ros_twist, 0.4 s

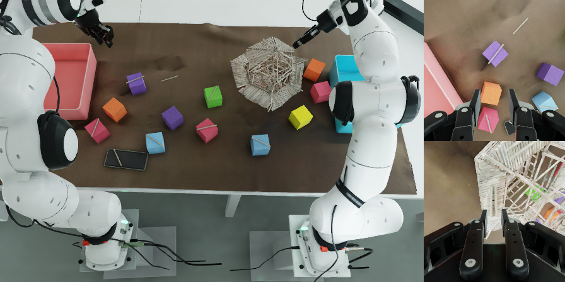R 688 -313 184, -16 64 -75, -76 40 51, 22. L 559 391 320, 4 -15 -99, -40 -91 12, 37. Camera -175 9 1197, 39 0 -92, 3 -100 1

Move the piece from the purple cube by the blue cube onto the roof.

right_twist: {linear: {x: -0.067, y: -0.049, z: 0.114}, angular: {x: -0.34, y: -0.06, z: 0.01}}
right_gripper: {position: 0.088}
left_twist: {linear: {x: 0.016, y: -0.025, z: -0.141}, angular: {x: -0.16, y: -0.23, z: -0.45}}
left_gripper: {position: 0.036}
